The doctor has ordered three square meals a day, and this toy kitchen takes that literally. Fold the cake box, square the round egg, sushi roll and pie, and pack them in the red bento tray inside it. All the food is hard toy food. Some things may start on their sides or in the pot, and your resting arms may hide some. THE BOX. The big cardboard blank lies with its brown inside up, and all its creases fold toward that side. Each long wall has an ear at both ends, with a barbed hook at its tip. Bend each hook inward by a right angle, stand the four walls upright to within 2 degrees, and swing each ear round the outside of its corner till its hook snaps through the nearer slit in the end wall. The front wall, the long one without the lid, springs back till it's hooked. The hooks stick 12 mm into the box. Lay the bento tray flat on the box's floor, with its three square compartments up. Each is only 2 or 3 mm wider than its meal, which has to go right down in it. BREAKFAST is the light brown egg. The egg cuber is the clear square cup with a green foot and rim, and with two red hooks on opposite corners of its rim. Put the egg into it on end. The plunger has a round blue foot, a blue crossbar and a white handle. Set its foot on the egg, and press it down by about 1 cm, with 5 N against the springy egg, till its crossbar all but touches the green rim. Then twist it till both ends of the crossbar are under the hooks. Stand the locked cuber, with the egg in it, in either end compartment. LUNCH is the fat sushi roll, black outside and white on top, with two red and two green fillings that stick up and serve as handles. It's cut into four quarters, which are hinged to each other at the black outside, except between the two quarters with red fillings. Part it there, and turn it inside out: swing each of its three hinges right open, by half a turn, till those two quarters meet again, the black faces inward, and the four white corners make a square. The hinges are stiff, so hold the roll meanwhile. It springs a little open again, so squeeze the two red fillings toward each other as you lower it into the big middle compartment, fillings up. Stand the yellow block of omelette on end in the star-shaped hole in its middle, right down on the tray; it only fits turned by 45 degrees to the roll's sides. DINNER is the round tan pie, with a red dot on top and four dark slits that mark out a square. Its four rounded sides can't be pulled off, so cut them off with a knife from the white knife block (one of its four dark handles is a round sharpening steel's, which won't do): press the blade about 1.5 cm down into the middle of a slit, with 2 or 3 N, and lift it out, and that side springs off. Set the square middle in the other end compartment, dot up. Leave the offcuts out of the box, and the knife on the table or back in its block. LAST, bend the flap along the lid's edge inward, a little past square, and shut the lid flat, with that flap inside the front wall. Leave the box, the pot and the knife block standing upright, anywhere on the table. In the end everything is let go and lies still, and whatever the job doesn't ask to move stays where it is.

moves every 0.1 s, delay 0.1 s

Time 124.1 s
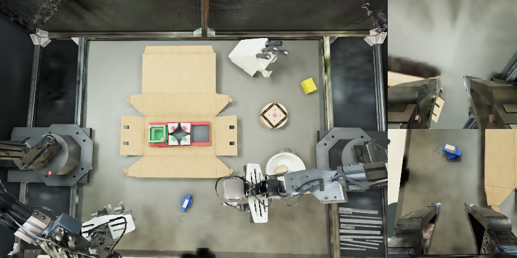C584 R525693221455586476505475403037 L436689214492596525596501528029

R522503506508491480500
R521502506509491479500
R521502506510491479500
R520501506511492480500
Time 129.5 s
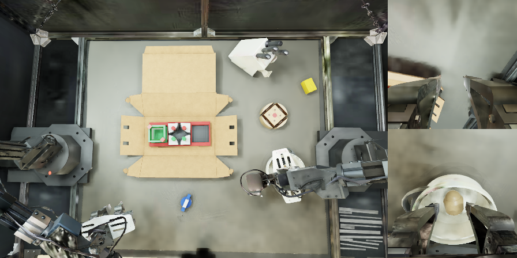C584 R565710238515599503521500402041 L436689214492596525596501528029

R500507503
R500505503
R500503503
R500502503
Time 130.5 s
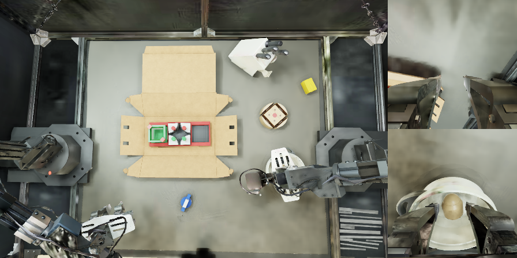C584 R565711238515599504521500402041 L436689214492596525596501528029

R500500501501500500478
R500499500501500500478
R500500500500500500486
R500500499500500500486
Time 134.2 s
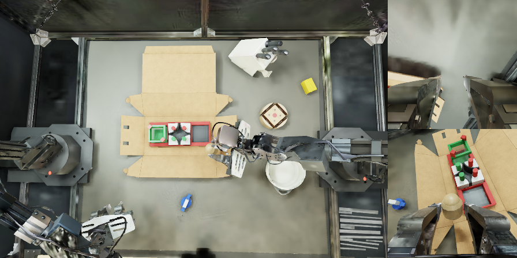C584 R503690257424564508475483405035 L436689214492596525596501528029

R459489511508511511490
R459489511509512511490
R457488511510512511490
R463488510509511510490
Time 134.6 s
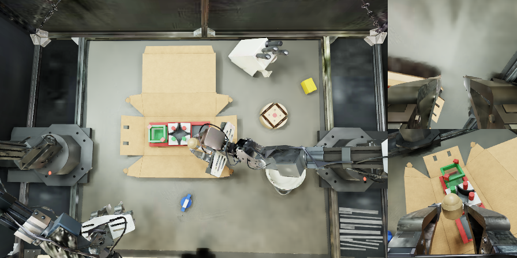C584 R490690262420554526463490408035 L436689214492596525596501528029

R462487509509512510490
R459486511510513510490
R466486508509511509490
R466485508509512509490
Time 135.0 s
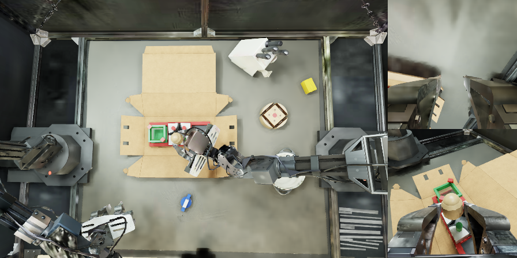C584 R478689265421544543450495414035 L436689214492596525596501528029

R463484509509514510490
R470484506507511508490
R474489505506511507490
R475491506506511506490
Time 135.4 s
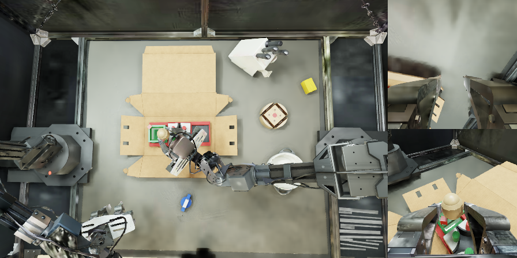C584 R469689269426535558438498422035 L436689214492596525596501528029

R477493505505511506490
R481491502504508506490
R487488500503504505490
R492485498502501504490
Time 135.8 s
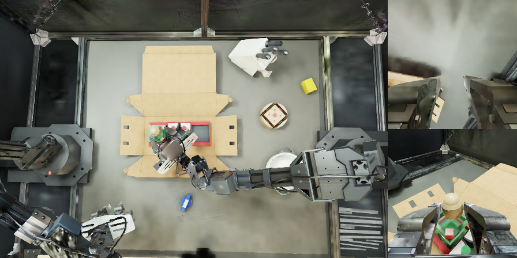C584 R464692271432530567429500429035 L436689214492596525596501528029

R495483497501500503490
R496484497501499503490
R496487497501499503490
R497490497502499503490
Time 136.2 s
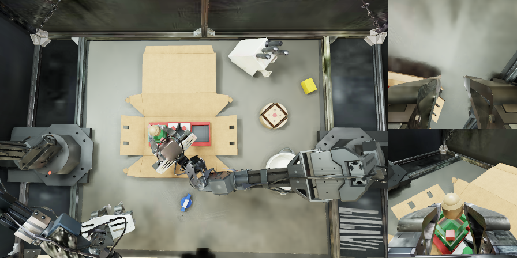C584 R463692271433530568429500429035 L436689214492596525596501528029

R498493497501499503490
R499496498
R499500498
R500500498
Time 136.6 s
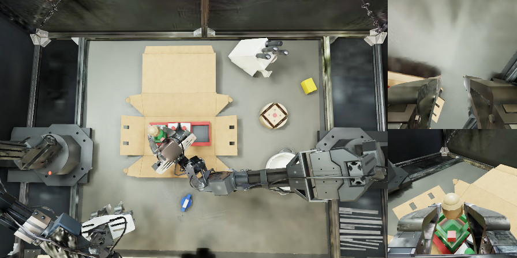C584 R463692271432528567429499429035 L436689214492596525596501528029

R500501499
R500501499
hold
R500497499
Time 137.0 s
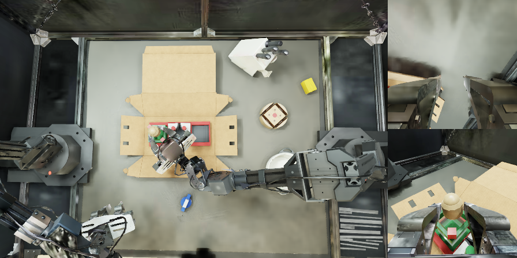C584 R463695270432528567429499429035 L436689214492596525596501528029

R500496499
R500495499
R500494499
R500495498
R500494499
R500494499
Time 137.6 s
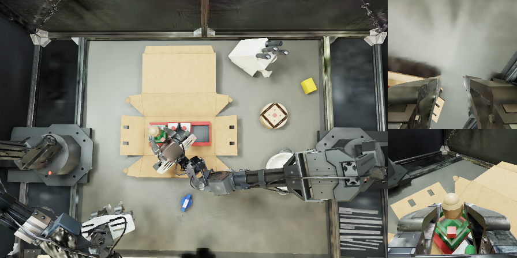C584 R463695270432528567430499429035 L436689214492596525596501528029

R499493499
R499495500
R499495499
R499495499
R499496499
R500496500
R500498501
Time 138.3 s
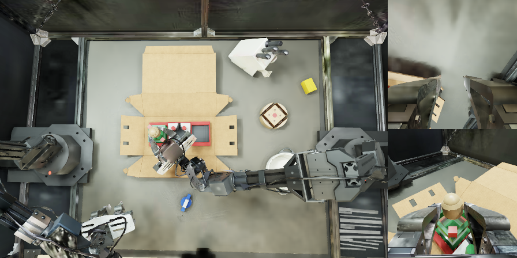C584 R463694270431528567430499429035 L436689214492596525596501528029

hold
hold
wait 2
R501502501
R503503501
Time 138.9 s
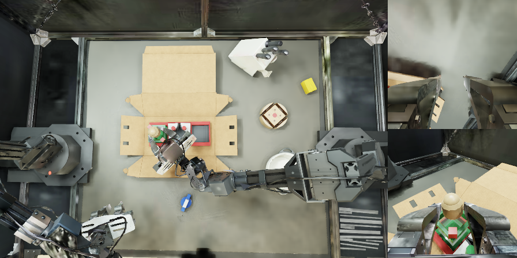C584 R463694270431527567430499429035 L436689214492596525596501528029

R503507501
R502508500
R501510499
R501512500
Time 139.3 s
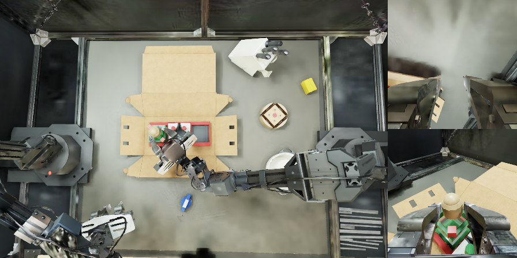C584 R463694270431527567430497429035 L436689214492596525596501528029

R500514499
R501518500
R501519499
R501517501
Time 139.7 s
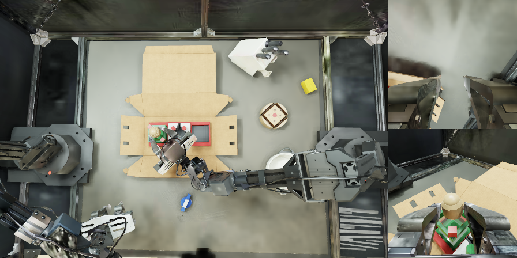C584 R463695270431526567430497429035 L436689214492596525596501528029

R501515501
R501514501
R501512500
R501513500
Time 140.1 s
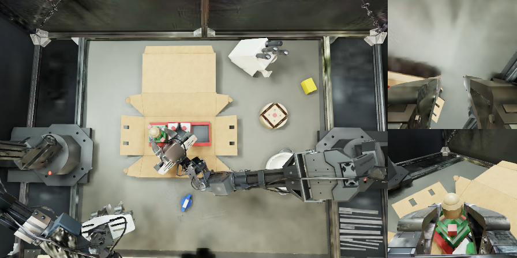C584 R463696270431527567430497429035 L436689214492596525596501528029

R501509501
R500506500
R500503501
hold
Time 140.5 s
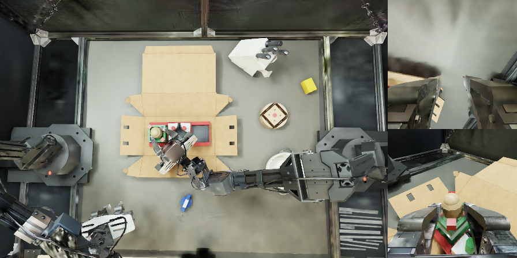C584 R464699270431528567430499429035 L436689214492596525596501528029

hold
hold
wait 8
R500500500500500500514
R500500500500501500510
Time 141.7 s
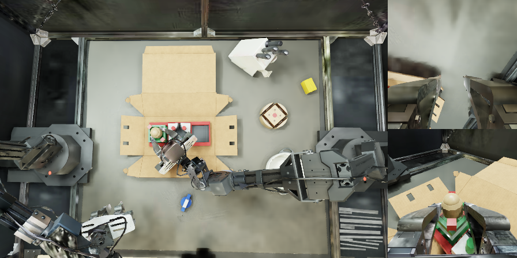C584 R464699270431527567430499429037 L436689214492596525596501528029

R500500500500500500506
hold
R501502500
R501502500
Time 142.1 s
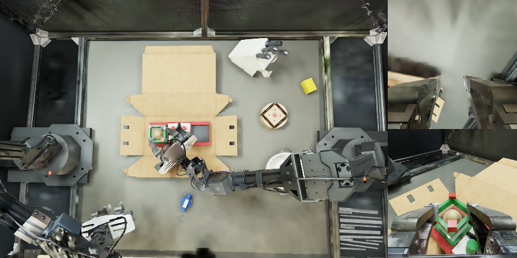C584 R463699270431527567430499429044 L436689214492596525596501528029

hold
R501502500
R501502500
R501502500
R501502500
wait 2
R504489501 L514504500501505499500
R507476502499500501500 L529508499501511499500
R507466503 L537509498501513499500
R517465507497496501500 L539509498502513499500
R527468510495493500500 L540508498502513499500
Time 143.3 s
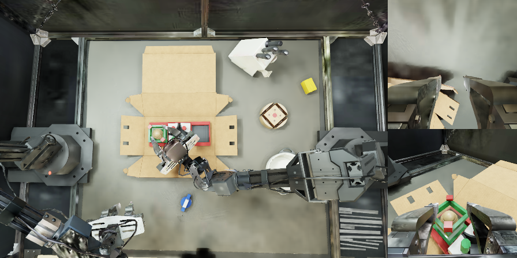C584 R467693270430529565431499427044 L446691214496596528599500513029

R533473514494492498500 L541509497502514499500
R536480515493492497500 L541508498502513498500
R538486514492492497500 L541508498502513498500
R539492513491492496500 L540507498502513498500
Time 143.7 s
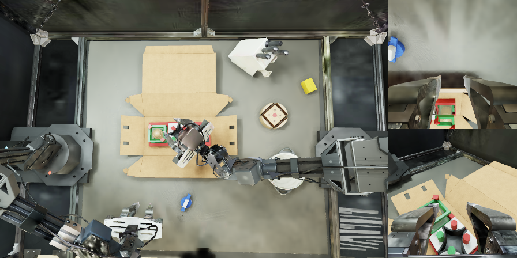C584 R479688275426538555439495421044 L460694213502595530600499496029

R525493509494495497500 L528504498501509499500
R526495509494496497500 L528505498502509499500
R531497509493495497500 L533505498503511499500
R538497512492495496500 L539507498503513499500
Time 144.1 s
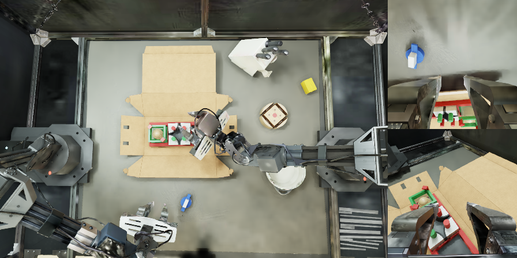C584 R490687278424546546444491418044 L470696213507594532598499482029

R527497512494497497500 L528504498502508499500
R527499510494498497500 L528504498502508499500
R531500508493498496500 L533506497503511499500
R537499512492498496500 L538508498504513499500
